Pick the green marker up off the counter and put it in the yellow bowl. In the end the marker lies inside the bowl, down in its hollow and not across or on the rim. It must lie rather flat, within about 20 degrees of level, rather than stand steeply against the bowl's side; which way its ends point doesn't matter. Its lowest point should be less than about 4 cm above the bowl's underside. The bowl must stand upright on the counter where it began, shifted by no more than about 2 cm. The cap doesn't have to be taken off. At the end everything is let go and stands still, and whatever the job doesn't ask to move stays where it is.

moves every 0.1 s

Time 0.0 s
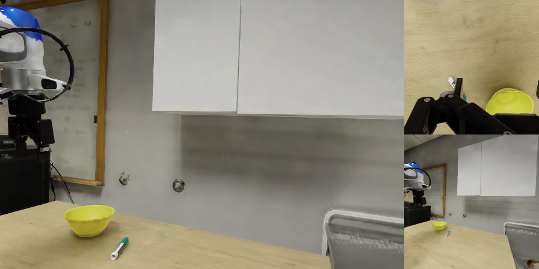C502 R396528411503599513412496546089e367459286

R508507508499498500460
R517513515499495500460
R532525529498491500464
R546534540497488500474
R555540547495486500485
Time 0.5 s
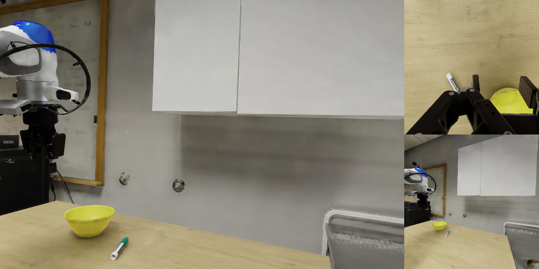C502 R402535417502599513408496539051e370456294

R558542552494485499500
R559543555494485499500
R558543557494485499500
R557544556495484499500
R557545555495484499500
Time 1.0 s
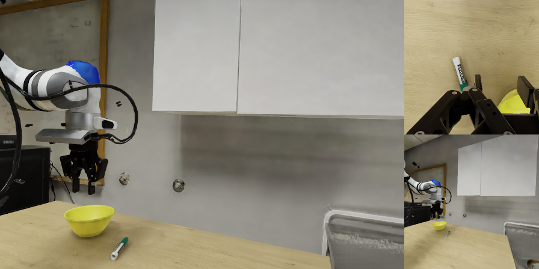C502 R420552433500600507403498523049e382452320

R556548553495484499500
R555550552495484499500
R548549545496486499500
R541546540497487499500
R531537530497490499500
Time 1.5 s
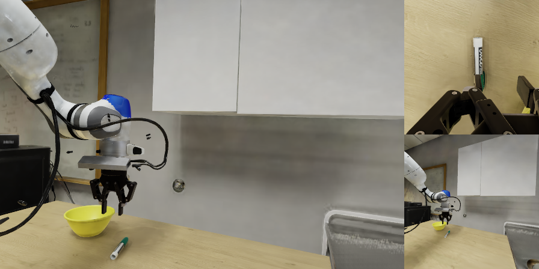C502 R435572447498600501400498506049e393458344

R523528522498491498500
R516516515499494498500
R512508511500495498500
R510501508501497498500
R509497506
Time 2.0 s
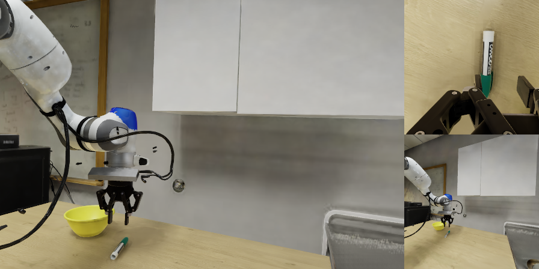C502 R438579450499600499400499501049e396461351

R509496505
R508496505
R508496504
R508496504
R507497503
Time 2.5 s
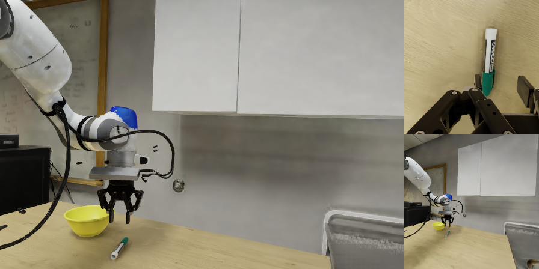C502 R439578451500600500400500500049e396461351

R505499502
R503500502
R501501501
hold
hold
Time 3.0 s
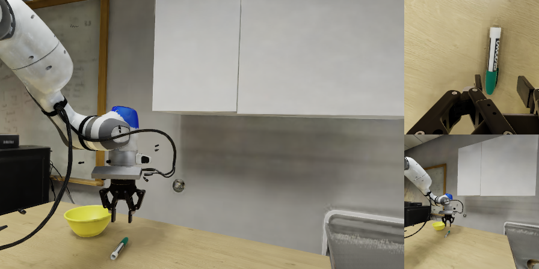C502 R440578451500600500400500500049e397462352

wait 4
R498512499
R498524498500501500500
R497539497499502501500
R497549495499503501500
R497547495499504500500
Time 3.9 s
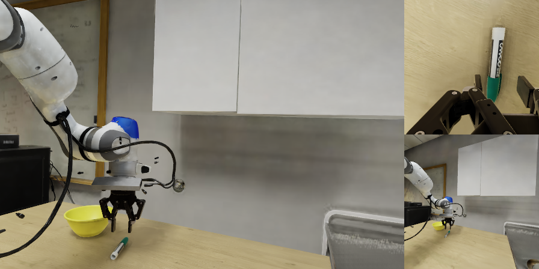C502 R440588452500600500400500500049e398464356

R497541496500504500500
R498529496500503500500
R498519496
R498511495
R498506495
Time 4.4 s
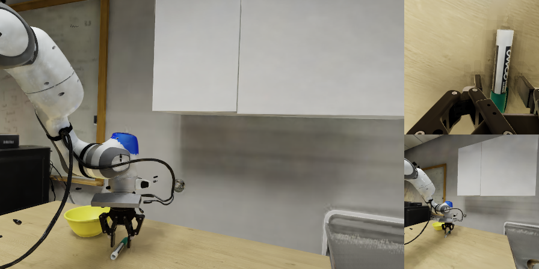C502 R440598452500600500400500500049e401468361

R498504495
R498503495
R498502495
R498501494
R498501494
R498501494
R498501495
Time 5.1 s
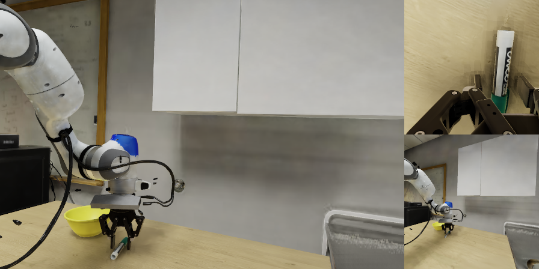C502 R440599452500600500400500501049e401468361

R498500495
R498498497
R499497497
R499496498
R499496498
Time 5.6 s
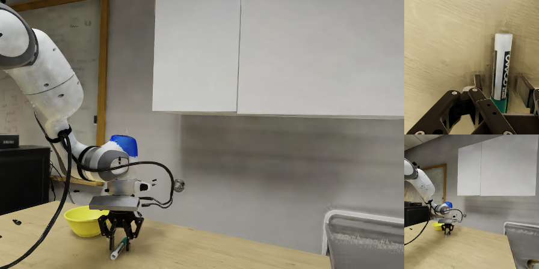C502 R440599451500600500400500503049e401468361

R499497499
R500498499
hold
hold
hold
hold
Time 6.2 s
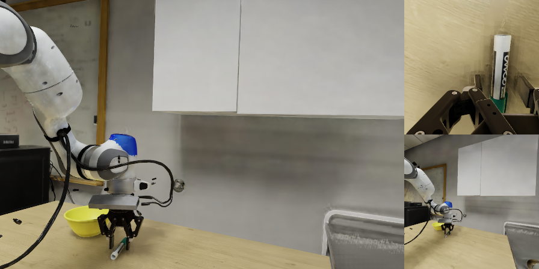C502 R440599451500600500400500502049e400467360

R500501500500500500460
R500501500500500500460
R500501500500500500460
R500500501500500500466
R500500501500500500476
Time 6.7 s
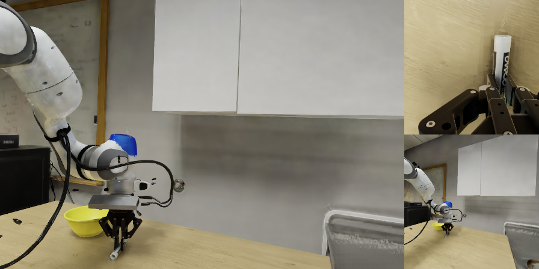C502 R440599450500600500400500502016e400467360

R500500501500500500484
R500500501500500500484
R500500501500500500484
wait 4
R500494501
R500488501
R499474502
R498462502
R490448505
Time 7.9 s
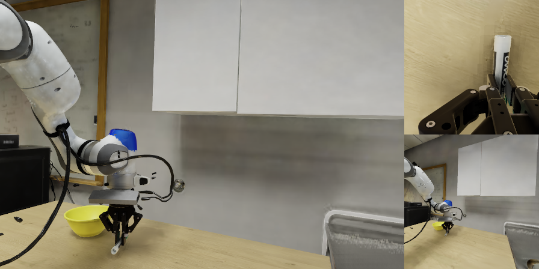C502 R440593451500600501400500502016e399466358

R484439509
R471442517
R462449524
R453464530
R449477535
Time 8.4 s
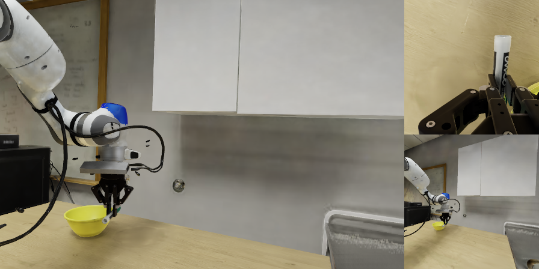C502 R428574459500600502400500502016e394462353

R448489538
R448496540
R455504538
R461508536
R472510529
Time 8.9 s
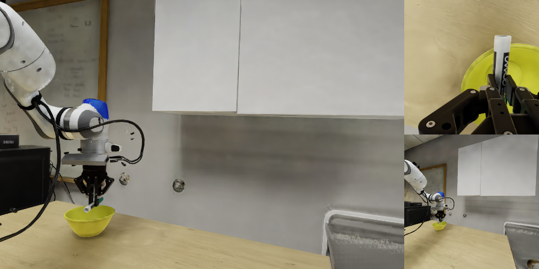C502 R409571471500600502400500502016e391464358

R480509524
R488507517
R493505513
R497503509
R498502506
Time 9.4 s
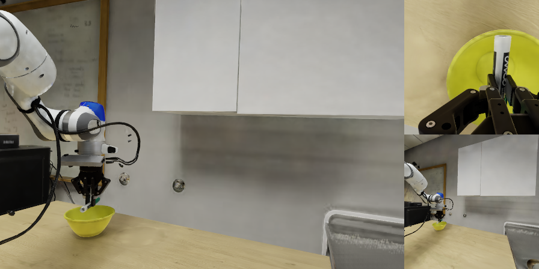C502 R405573475500600502400500503016e390466362

R498502505
R498503504
R498503504
R499503504
R500502502
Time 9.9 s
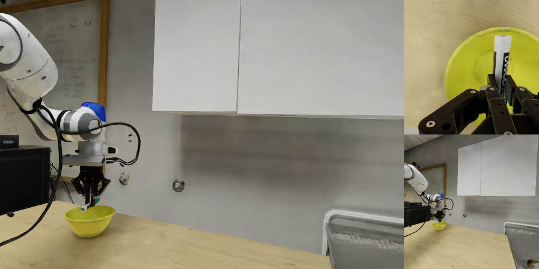C502 R404574476500600500400500502016e390468364

hold
hold
R501498499
R501498499
hold
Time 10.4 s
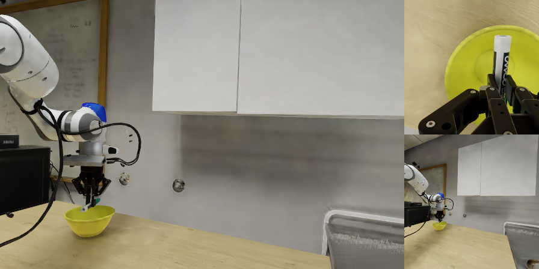C502 R405574477500600500400500502016e390468365

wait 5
R496505504
R492512510
R492524511
R494536512
R498539512
R501537512
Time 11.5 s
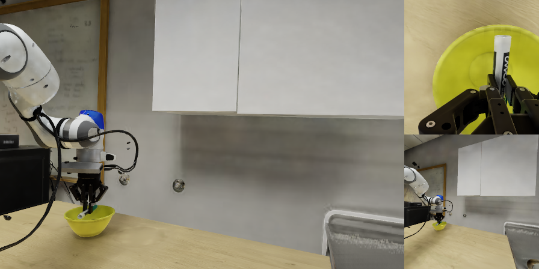C502 R402581477500600498400500502016e390471368

R502529511
R502521510
R501514509
R501509508
R501507508
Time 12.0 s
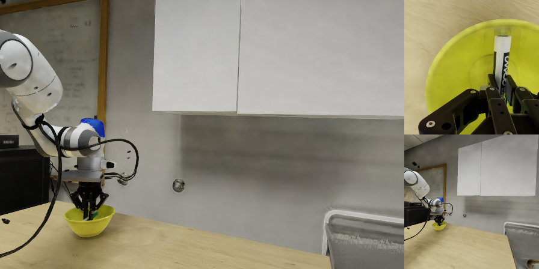C502 R402587478500600498400500502016e391473370

R501506508
R501506507
R501506507
R501506507
R500505506
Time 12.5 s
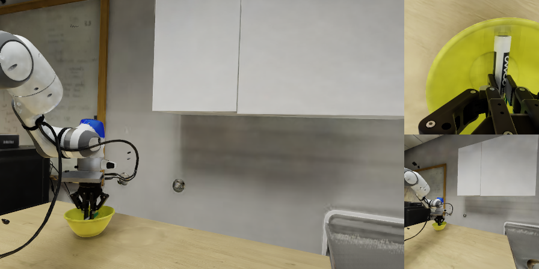C502 R403588479500600499400500502016e391473371

R500504504
R500502502
hold
hold
R500498500
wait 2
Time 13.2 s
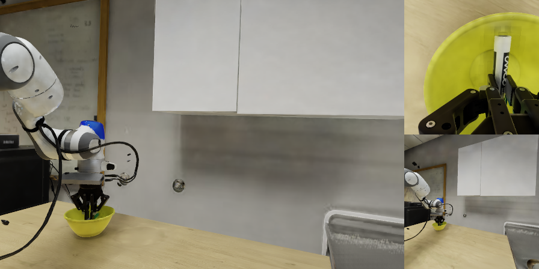C502 R403589480500600500400500502016e391474371

R500499500500500500527
R500499499500500500528
R500499499500500500527
R500499499500500500517
R500499499500500500507
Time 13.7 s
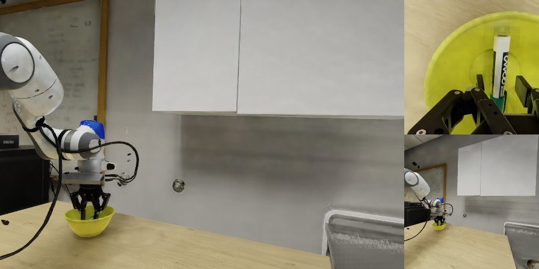C502 R403589480500600500400500502044e391474371

hold
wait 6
R500490499
R500480499
R499458499
R499438497
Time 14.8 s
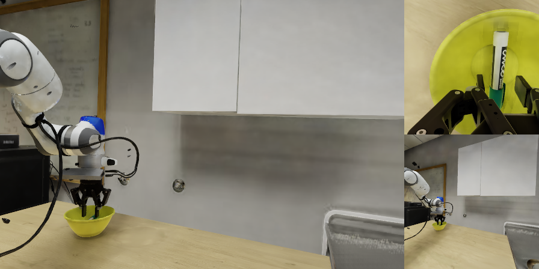C502 R403583481501600501400501503044e391472369

R498433496
R497437495
R496455495
R496472495498500502500
R496489496497500502500
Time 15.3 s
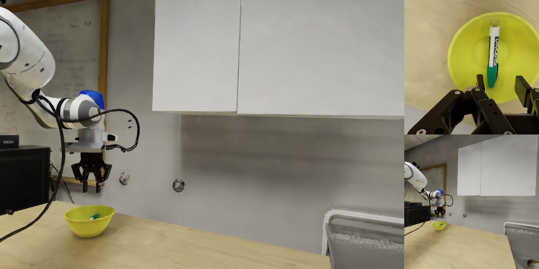C502 R404562481502600502400502503044e389467363

R496498497497500502500
R496502498498500503500
R496502499498500503500
R496502499498500503500
R496502499498500503500
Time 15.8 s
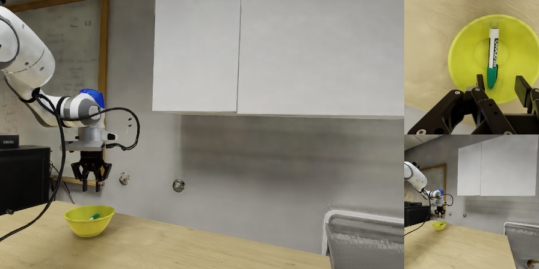C502 R404562480502600501400502503044e389467363

R496502500
R496502501
R498502502
R499502502
R500502502
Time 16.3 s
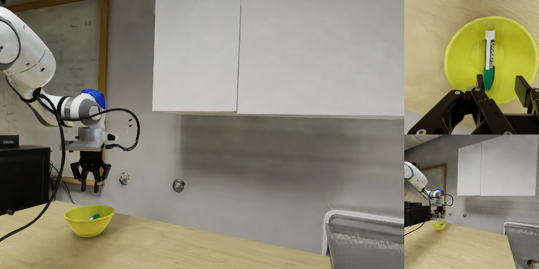C502 R402562480500600500400500504044e389467364

hold
hold
hold
hold
hold
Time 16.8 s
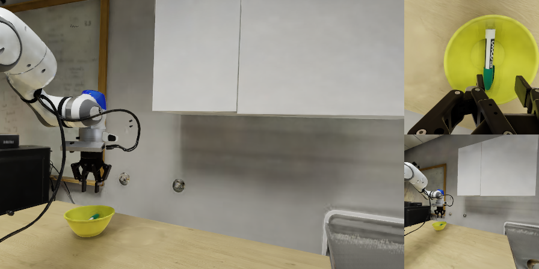C502 R402563480499600500400499503044e390468364

hold
hold
hold
hold
hold
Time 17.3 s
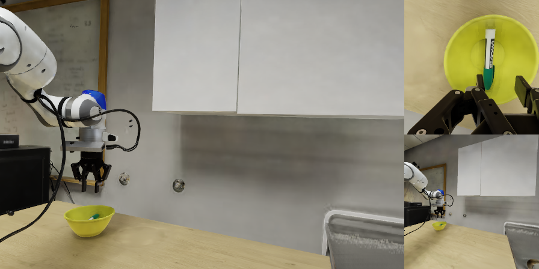C502 R402563480499600500400499503044e390468364

hold
hold
hold
hold
hold
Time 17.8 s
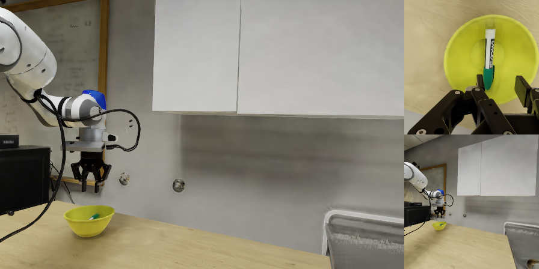C502 R402563480499600500400499503044e390468364

done
